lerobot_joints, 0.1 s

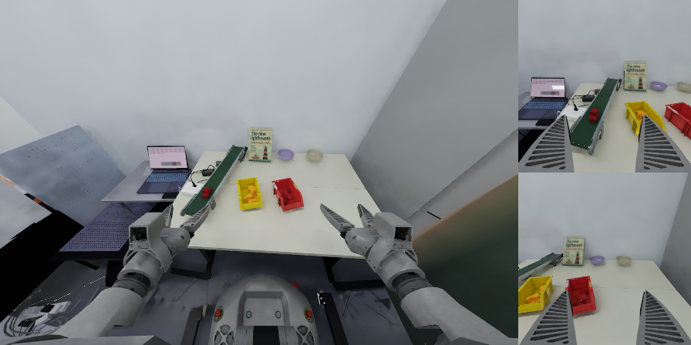R joints -127 2 8 -164 6 -16 5, 356 -256 257, 94 0 -33, 0 -100 0, 119. L joints 128 -4 -8 -164 -6 16 -5, 353 262 257, 94 1 -33, 2 -100 1, 118. Camera 57 24 673, 76 0 -65, 0 -100 0
{"right_j1.pos": -127.3, "right_j2.pos": 2.5, "right_j3.pos": 8.0, "right_j4.pos": -164.1, "right_j5.pos": 6.0, "right_j6.pos": -16.1, "right_j7.pos": 4.9, "right_grip.pos": 99, "left_j1.pos": 127.9, "left_j2.pos": -3.8, "left_j3.pos": -7.8, "left_j4.pos": -164.2, "left_j5.pos": -5.9, "left_j6.pos": 15.7, "left_j7.pos": -4.9, "left_grip.pos": 99}

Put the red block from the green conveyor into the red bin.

{"right_j1.pos": -127.3, "right_j2.pos": 2.5, "right_j3.pos": 8.0, "right_j4.pos": -164.1, "right_j5.pos": 6.0, "right_j6.pos": -16.1, "right_j7.pos": 4.9, "right_grip.pos": 99, "left_j1.pos": 126.0, "left_j2.pos": -3.5, "left_j3.pos": -9.2, "left_j4.pos": -164.3, "left_j5.pos": -6.8, "left_j6.pos": 18.2, "left_j7.pos": -5.5, "left_grip.pos": 99}
